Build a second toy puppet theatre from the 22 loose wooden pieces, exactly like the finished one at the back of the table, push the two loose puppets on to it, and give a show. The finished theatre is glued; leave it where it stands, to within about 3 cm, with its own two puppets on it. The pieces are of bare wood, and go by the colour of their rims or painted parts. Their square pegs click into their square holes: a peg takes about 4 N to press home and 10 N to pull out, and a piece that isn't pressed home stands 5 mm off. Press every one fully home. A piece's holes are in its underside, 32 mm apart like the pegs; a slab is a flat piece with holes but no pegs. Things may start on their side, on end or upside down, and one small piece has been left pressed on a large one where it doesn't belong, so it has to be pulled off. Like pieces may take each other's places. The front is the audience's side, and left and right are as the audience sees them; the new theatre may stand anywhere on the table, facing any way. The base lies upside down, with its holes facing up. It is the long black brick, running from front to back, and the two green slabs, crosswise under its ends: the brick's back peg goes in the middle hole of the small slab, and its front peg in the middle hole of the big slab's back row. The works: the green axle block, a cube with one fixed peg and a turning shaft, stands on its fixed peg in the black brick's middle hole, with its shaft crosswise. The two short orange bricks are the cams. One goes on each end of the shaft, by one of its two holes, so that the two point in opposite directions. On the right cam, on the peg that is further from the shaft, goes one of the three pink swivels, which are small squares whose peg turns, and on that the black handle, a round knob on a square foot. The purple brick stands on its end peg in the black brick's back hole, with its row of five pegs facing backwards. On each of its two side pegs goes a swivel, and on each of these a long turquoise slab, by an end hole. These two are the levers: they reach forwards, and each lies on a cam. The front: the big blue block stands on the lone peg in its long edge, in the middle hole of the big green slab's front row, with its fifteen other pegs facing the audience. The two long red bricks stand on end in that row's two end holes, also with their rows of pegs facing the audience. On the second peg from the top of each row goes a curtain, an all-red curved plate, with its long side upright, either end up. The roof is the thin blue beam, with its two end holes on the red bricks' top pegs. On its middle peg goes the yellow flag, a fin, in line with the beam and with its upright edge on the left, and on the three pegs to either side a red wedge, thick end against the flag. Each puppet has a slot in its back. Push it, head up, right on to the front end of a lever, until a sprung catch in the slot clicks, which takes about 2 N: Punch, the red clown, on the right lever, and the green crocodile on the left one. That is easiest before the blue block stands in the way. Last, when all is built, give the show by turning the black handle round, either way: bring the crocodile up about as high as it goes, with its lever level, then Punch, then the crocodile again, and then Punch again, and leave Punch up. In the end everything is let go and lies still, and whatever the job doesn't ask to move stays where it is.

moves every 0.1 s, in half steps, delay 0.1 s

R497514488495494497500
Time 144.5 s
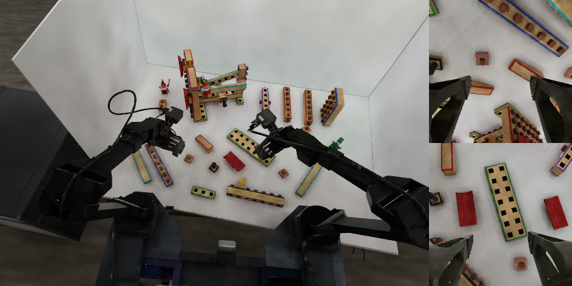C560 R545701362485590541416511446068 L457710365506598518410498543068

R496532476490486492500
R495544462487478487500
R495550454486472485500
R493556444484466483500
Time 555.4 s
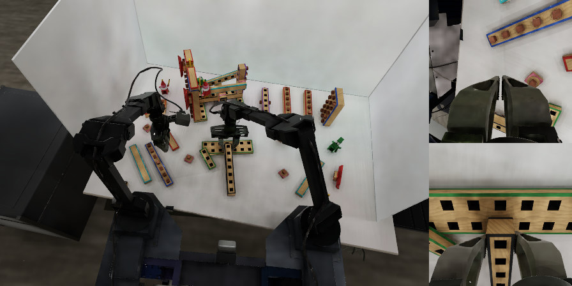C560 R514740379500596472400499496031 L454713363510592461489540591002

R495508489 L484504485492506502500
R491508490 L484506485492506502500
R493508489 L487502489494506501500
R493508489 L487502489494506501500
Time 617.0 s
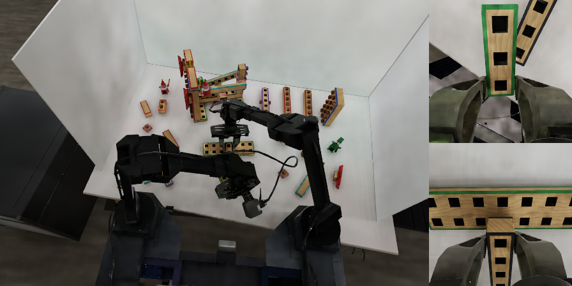C560 R514737378501597475400500495031 L516723324484599505590513541031

L542488496502508481490
L542490494502508481490
L538488495502508481490
L538490497500508484490
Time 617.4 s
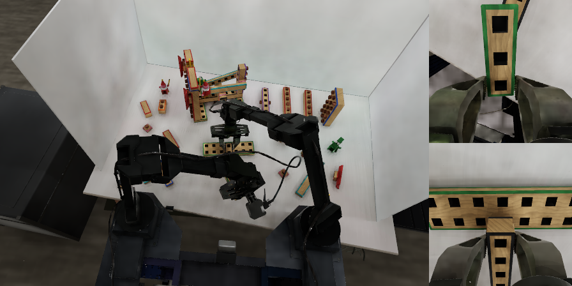C560 R514737378501597475400500495031 L522723324493600505592505538031

L539490499500506484490
L541492499502506483490
L541492499502506483490
L541494499500506484490
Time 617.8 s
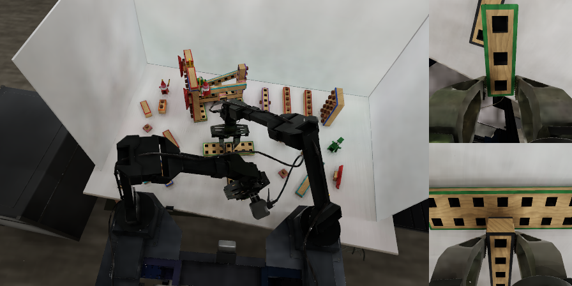C560 R514737378501597475400500495031 L528722323502600505593496536031

L539496499501506485490
L531494499502504489490
L521502510
L516510517500498500490
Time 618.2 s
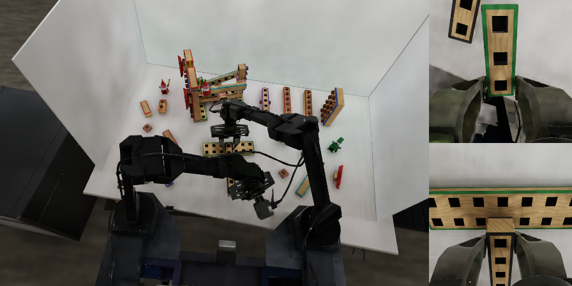C560 R514737378501597475400500495031 L533722323509599505593490534031

L516516523498496500490
L511516530497494503490
L511516530497494503490
L512514532499494502490
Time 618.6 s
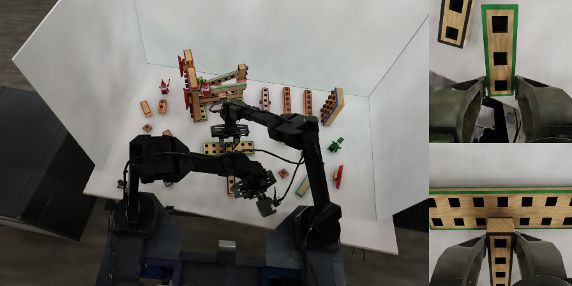C560 R514737378501597475400500495031 L535726326507600503593492536031

L511514530499496502490
L504518528497494505490
L502518526497494507490
L499516523499494506490
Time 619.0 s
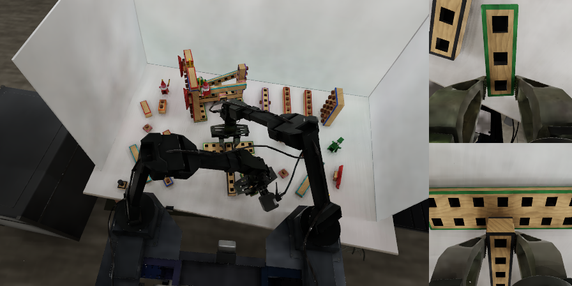C560 R514737378501597475400500495031 L536730330503600502592496540031

L499514523499496504490
L499512521499496504490
L499510521
L500508516499496502490
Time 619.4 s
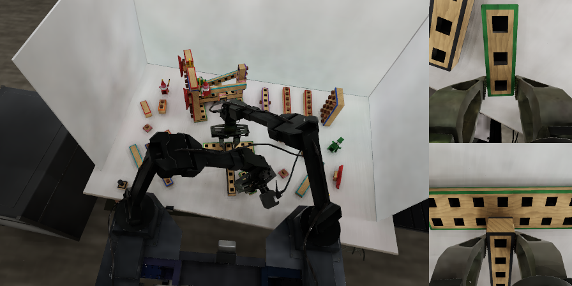C560 R514737378501597475400500495031 L536734332499600500591501542031

L498506517
L501506514500498502490
L500508510
L502506508
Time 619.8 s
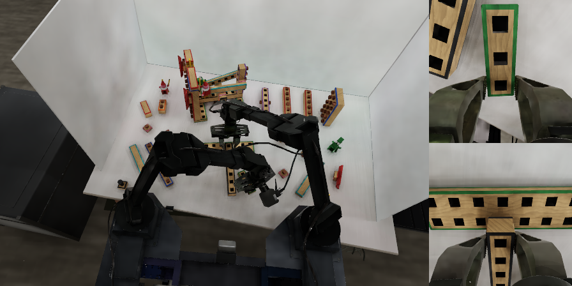C560 R514737378501597475400500495031 L535736334497600499590503543031

L502504508
L501504506
L501506506
L500504508
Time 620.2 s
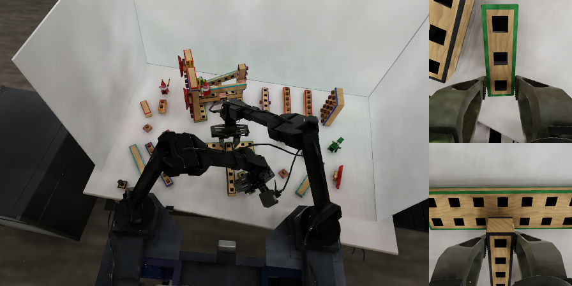C560 R514737378501597475400500495031 L535738334497600499590504543031

L502504508
L500504508
L499506506
L499506506
